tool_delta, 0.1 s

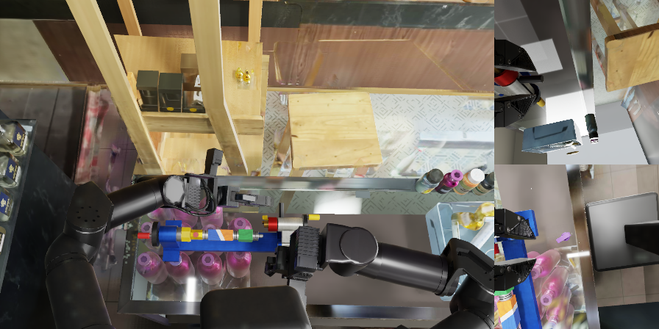R 100 1162 190, -16 99 0, -98 -16 14, 27. L 80 1249 404, 85 52 6, 51 -83 -23, 33. Camera 1342, 2 92 39, 100 -2 0

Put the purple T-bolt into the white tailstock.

R519497502502494479499 L499489513498501491499
